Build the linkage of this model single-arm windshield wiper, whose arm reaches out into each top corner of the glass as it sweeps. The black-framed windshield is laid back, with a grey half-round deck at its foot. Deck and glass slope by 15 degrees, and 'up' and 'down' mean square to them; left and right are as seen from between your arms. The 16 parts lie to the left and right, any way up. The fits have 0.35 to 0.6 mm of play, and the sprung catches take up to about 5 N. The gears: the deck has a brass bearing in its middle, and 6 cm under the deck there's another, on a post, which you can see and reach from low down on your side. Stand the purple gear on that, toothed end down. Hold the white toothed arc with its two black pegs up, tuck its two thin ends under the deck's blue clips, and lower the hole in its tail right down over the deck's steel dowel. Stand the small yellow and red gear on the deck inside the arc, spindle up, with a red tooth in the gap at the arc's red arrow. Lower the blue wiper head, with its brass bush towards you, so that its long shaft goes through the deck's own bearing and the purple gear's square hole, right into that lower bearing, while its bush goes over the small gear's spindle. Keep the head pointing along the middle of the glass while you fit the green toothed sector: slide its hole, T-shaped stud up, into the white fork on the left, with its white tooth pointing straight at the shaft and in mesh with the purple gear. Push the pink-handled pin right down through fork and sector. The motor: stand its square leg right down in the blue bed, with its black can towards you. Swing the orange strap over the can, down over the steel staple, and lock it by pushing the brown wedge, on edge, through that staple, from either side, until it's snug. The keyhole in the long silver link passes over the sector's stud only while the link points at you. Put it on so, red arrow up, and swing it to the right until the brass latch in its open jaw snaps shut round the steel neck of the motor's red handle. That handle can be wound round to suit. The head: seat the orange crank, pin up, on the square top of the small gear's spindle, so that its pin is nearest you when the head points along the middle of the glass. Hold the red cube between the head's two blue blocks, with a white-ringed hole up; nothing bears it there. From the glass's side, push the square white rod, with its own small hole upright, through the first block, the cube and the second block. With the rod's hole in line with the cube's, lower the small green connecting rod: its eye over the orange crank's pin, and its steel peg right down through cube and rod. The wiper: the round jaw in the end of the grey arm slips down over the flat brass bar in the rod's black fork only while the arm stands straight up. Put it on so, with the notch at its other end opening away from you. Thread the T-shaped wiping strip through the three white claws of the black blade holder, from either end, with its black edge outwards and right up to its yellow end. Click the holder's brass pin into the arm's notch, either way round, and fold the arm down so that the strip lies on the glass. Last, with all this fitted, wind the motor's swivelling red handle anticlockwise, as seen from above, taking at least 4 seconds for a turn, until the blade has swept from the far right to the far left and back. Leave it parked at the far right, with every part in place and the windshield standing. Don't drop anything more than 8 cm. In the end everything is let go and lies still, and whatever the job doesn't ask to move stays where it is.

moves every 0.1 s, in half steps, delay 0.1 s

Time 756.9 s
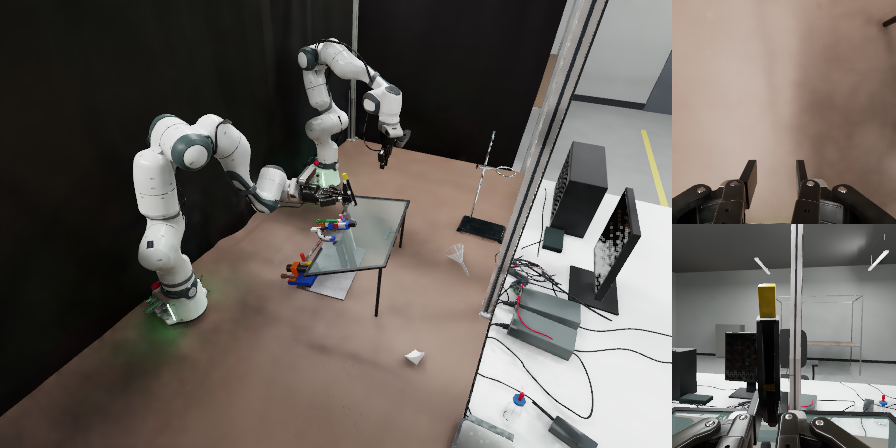C536 R514690548595493469469499405017e389615505 L557712649496600503455501411036e480609731

R498494500
R498496500
hold
hold
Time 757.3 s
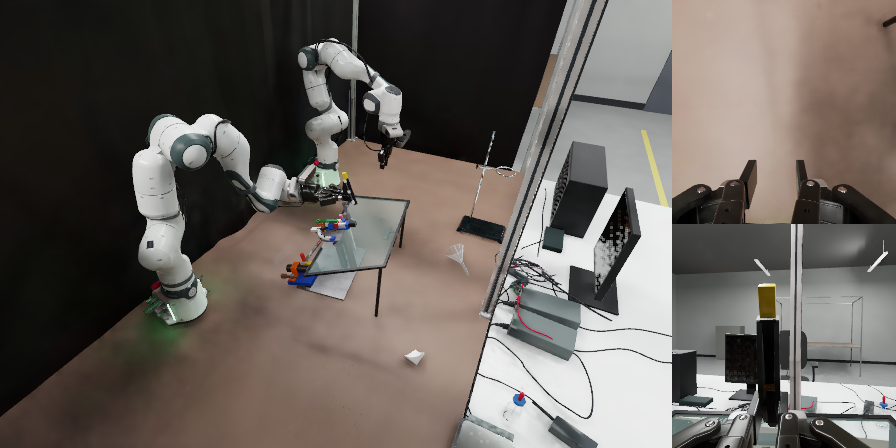C536 R514689548595492469469499405017e388615504 L557712649496600503455501411036e481609731

hold
hold
hold
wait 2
R502506498
